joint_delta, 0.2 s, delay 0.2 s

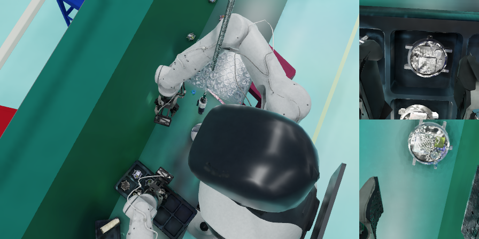R joints 2 -47 -38 -86 -44 -36 15, 375 -186 62, -6 37 -93, 99 14 -1, 58. L joints 47 -40 -13 -107 60 -39 -42, 249 129 60, -8 -36 -93, -98 19 1, 47. Camera 176 90 1372, 10 -21 -97, -91 -43 0

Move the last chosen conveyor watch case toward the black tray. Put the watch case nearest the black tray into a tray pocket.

R542659500435633586588501 L473412481503407576381501
